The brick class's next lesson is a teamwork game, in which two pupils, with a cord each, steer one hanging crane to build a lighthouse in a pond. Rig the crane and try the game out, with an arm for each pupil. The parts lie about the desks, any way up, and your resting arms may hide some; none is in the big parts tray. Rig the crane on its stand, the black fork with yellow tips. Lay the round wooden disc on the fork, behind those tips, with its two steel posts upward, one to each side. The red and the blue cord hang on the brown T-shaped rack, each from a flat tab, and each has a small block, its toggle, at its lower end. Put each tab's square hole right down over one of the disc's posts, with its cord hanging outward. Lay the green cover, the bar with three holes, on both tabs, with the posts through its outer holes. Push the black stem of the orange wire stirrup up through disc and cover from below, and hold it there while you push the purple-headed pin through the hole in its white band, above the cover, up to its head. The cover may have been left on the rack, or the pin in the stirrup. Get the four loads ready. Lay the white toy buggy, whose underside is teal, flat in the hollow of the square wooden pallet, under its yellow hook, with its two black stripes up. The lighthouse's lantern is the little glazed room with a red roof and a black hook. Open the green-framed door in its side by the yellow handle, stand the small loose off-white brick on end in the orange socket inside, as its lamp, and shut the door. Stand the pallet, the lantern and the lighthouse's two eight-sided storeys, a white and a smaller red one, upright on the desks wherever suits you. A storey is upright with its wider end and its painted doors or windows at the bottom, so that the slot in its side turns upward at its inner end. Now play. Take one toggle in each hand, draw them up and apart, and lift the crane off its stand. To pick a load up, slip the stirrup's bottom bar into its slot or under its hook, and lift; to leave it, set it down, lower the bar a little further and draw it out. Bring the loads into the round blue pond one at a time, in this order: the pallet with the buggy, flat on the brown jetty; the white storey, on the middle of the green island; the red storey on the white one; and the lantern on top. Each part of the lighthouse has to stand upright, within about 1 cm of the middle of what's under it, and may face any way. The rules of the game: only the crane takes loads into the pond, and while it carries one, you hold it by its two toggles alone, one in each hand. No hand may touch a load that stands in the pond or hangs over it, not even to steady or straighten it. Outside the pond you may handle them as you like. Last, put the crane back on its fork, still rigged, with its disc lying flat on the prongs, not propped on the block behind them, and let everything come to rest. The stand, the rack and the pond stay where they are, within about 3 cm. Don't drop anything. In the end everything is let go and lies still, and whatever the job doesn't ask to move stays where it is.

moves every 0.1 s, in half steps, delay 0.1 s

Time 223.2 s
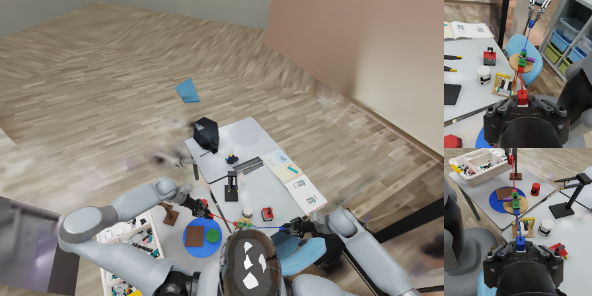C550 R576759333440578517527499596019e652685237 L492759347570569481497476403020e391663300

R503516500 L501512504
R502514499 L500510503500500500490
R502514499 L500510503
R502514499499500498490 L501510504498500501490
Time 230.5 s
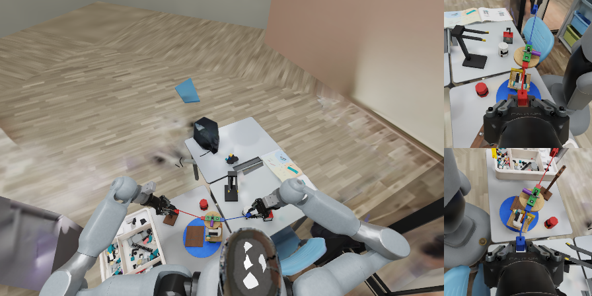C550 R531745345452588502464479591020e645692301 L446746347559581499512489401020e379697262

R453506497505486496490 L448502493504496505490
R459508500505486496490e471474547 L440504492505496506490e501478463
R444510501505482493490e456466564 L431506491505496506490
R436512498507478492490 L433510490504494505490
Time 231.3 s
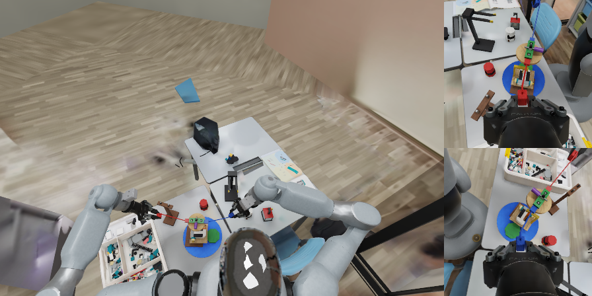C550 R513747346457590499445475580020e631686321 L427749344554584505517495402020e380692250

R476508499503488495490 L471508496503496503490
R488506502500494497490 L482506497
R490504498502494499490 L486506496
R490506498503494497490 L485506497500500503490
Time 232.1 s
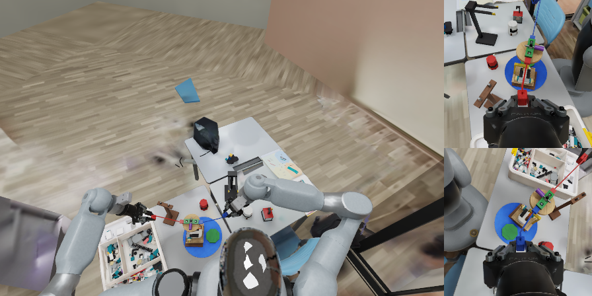C550 R507749346460592498437474573020e624679327 L421750343552585508520497402020e381690247

R493504498503490497490 L489504499503498503490
R495504497503492497490 L490504498
R499504498502494496490e490480503 L496504498500500503490
R499502498502492496490e490476503 L496504498501500504490
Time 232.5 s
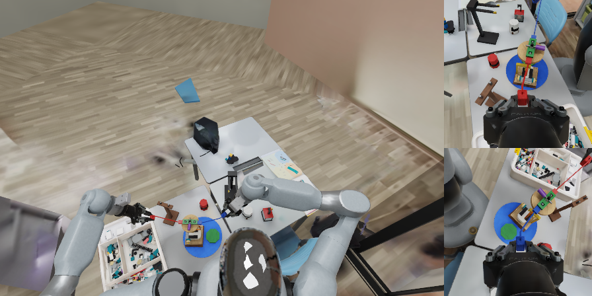C550 R505749346462592498433473569020e622678328 L419751343550586510520499402020e381690245

R499502498502494499490 L497502500
R503504497
R503504497
R502504496
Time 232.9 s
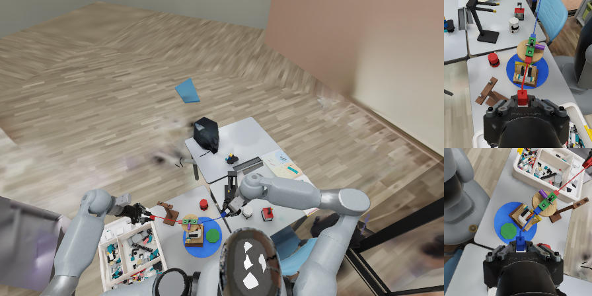C550 R505749347462592498431473567020e621675329 L419751343550586510520500402020e381690245

R503504495
R503504495
R502504496
R502504496
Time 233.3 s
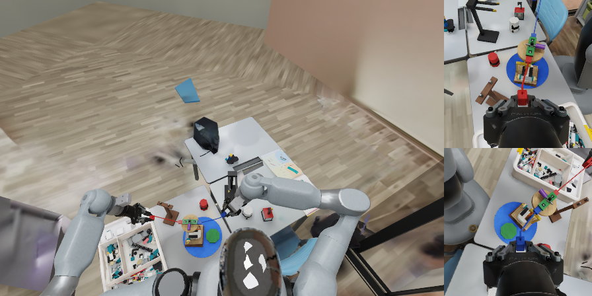C550 R505749347462592498431473567020e621675329 L419751343549586510520500402020e381689245

R503504495
R503504495
R502504496
R502504496
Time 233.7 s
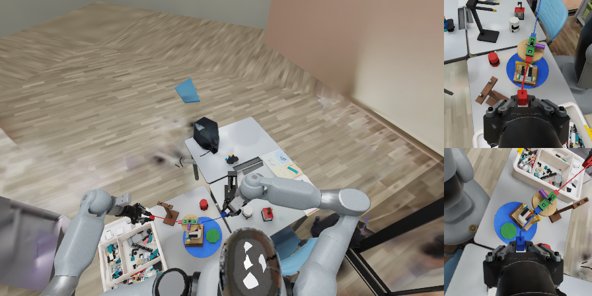C550 R505749347462592498431473567020e621675329 L419751343549587510520500402020e381689245

R502504496
R502504496
R503504495
R502504496
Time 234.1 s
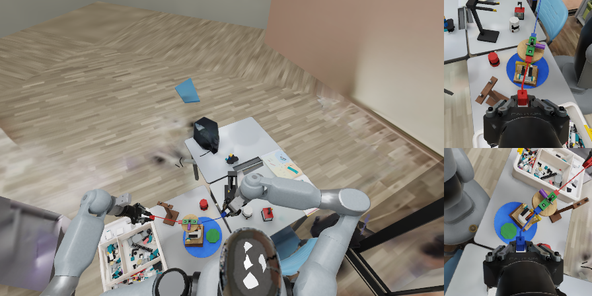C550 R505749347462592498431473567020e621675329 L419751343549587510520500402020e381689245

R502502496
R502502496
R502502496
hold
hold
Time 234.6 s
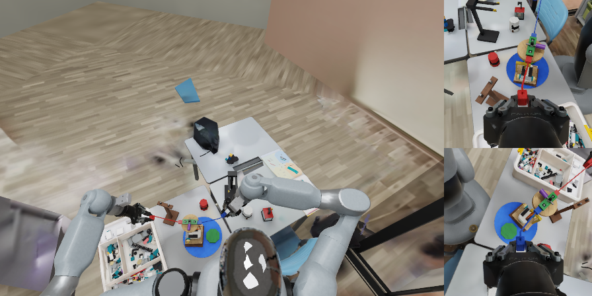C550 R505749346462592498431473567020e621675329 L419751343549587510520500402020e381689245

hold
hold
hold
hold
hold
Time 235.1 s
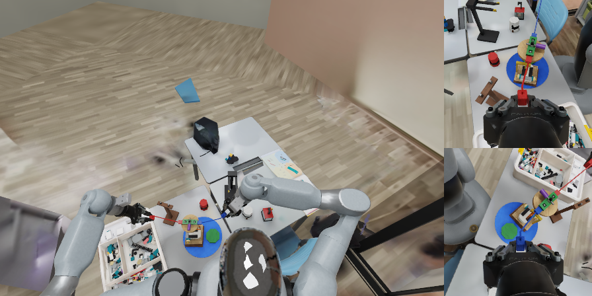C550 R505749346462593498431473567020e621675329 L419751343549587510520500402020e381689245

hold
hold
hold
hold
hold
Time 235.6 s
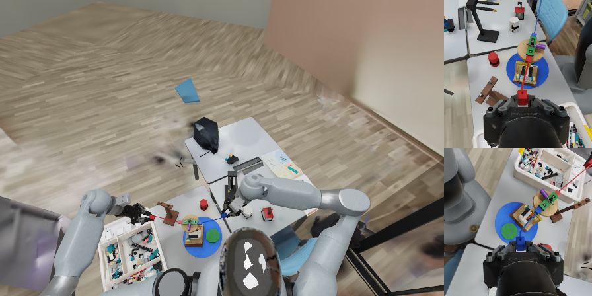C550 R505749346462593498431473567020e621676329 L419751343549587510520500402020e381689245

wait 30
R500502500 L500502500
hold
R499506498 L498506501
R500510497502502499490 L498510501500502500490
R501512494 L500512503
